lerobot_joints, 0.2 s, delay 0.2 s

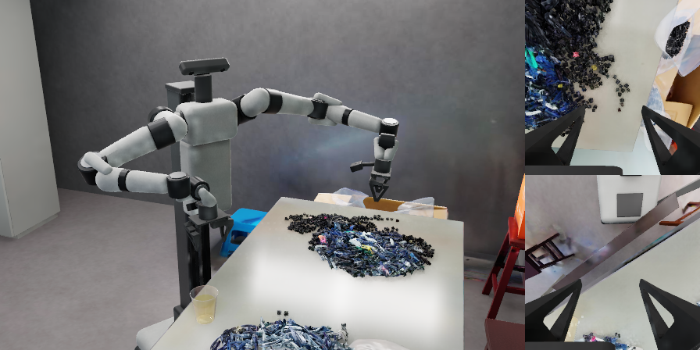R joints -3 73 -7 -141 -24 -49 -91, 346 -176 81, -3 4 -100, 4 100 4, 90. L joints -26 75 -14 -75 -21 -72 -78, 420 475 109, -5 -6 -100, -62 78 -1, 89. Torso joints 560. Base. Camera 1565 -864 806, -76 55 -34, 59 81 0
{"right_j1.pos": -2.9, "right_j2.pos": 72.7, "right_j3.pos": -7.2, "right_j4.pos": -140.9, "right_j5.pos": -23.7, "right_j6.pos": -49.5, "right_j7.pos": -90.6, "right_grip.pos": 100, "left_j1.pos": -26.3, "left_j2.pos": 74.6, "left_j3.pos": -14.5, "left_j4.pos": -75.0, "left_j5.pos": -21.0, "left_j6.pos": -71.9, "left_j7.pos": -77.7, "left_grip.pos": 99, "t1.pos": 560.0, "forward.pos": 0.0, "left.pos": 0.0, "turn_left.pos": 0.0}

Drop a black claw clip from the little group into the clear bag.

{"right_j1.pos": -2.9, "right_j2.pos": 72.7, "right_j3.pos": -7.2, "right_j4.pos": -140.9, "right_j5.pos": -23.7, "right_j6.pos": -49.5, "right_j7.pos": -90.6, "right_grip.pos": 99, "left_j1.pos": -26.1, "left_j2.pos": 76.6, "left_j3.pos": -16.2, "left_j4.pos": -76.7, "left_j5.pos": -19.9, "left_j6.pos": -66.1, "left_j7.pos": -77.2, "left_grip.pos": 51, "t1.pos": 560.0, "forward.pos": -0.1, "left.pos": -0.1, "turn_left.pos": 0.0}
